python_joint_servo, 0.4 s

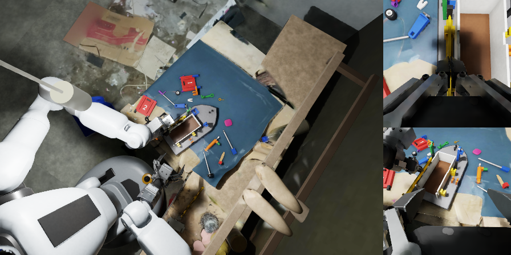R joints 21 55 -98 132 94 15 71, 390 -16 171, 71 29 -64, 37 -93 0, 98. L joints 19 -47 45 -109 -102 21 -68, 481 142 52, 51 -1 -86, -1 -100 0, 5. Camera 463 -40 1087, 8 11 -99, 81 -59 0
right.servo_j([0.363, 0.957, -1.715, 2.311, 1.637, 0.268, 1.235])
right.gripper.move(0.098)
left.servo_j([0.333, -0.814, 0.782, -1.896, -1.789, 0.360, -1.188])
left.gripper.move(0.005)

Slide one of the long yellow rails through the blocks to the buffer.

left.servo_j([0.321, -0.823, 0.780, -1.874, -1.794, 0.371, -1.180])
left.gripper.move(0.000)
